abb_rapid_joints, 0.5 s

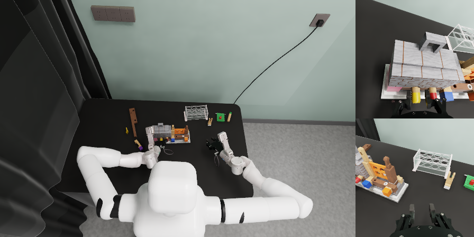R joints 62 84 -98 -118 72 -5 -10, 451 -227 141, 79 45 -42, 50 -87 0, 29. L joints -75 38 115 -112 -111 -30 57, 470 83 73, 78 -15 -61, 8 -94 33, 27. Camera -137 -11 1309, 53 0 -85, 3 -100 3
T_ROB_R: MoveAbsJ [62.4,83.5,-98.2,-118.3,71.5,-5.3,-10.1], vmax, fine, tool0;
T_ROB_R: g_MoveTo 29.0;
T_ROB_L: MoveAbsJ [-74.8,37.8,114.9,-111.6,-110.9,-30.1,56.8], vmax, fine, tool0;
T_ROB_L: g_MoveTo 27.1;

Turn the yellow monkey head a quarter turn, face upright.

T_ROB_R: g_MoveTo 30.0;
T_ROB_L: MoveAbsJ [-63.9,36.8,117.4,-107.5,-96.2,-52.7,52.6], vmax, fine, tool0;
T_ROB_L: g_MoveTo 26.9;
